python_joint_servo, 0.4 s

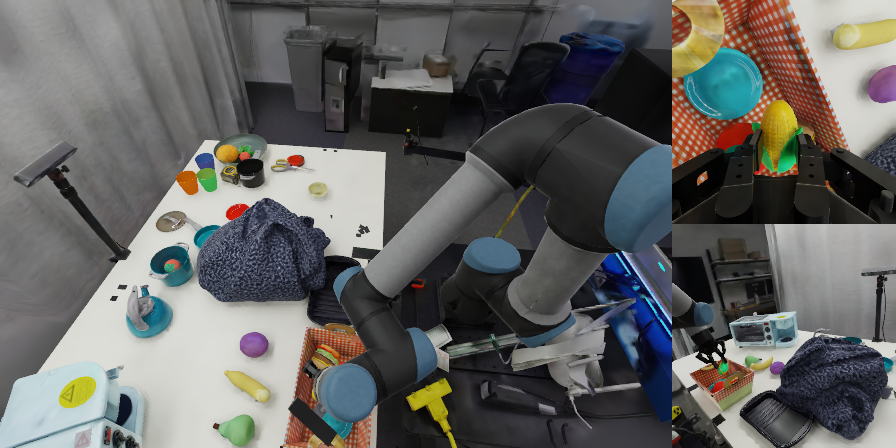R joints -147 -76 123 -136 -111 -27, 368 295 135, 19 -30 -93, 83 -45 32, 27. Camera 316 527 910, 8 -68 -73, -99 -12 0
arm.servo_j([-2.562, -1.327, 2.141, -2.375, -1.935, -0.465])
arm.gripper.move(0.027)

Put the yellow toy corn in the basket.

arm.servo_j([-2.591, -1.128, 2.182, -2.635, -1.942, -0.499])
arm.gripper.move(0.000)
